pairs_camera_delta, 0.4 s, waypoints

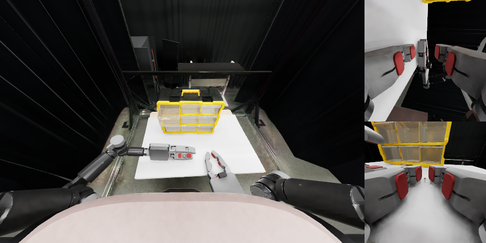R 184 209 682, -23 -69 68, 97 -17 16, 24. L 66 203 644, 99 8 14, 16 -65 -74, 60. Base. Camera 673, 0 -66 -75

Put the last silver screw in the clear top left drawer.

R: position x=-1 y=-1 z=+3 rotation rx=+0.1 ry=+0.0 rz=+0.0 grip=-1 | L: position x=+0 y=+0 z=+0 grip=+1 | base forward=+0 left=+0 turn_left=+0.0
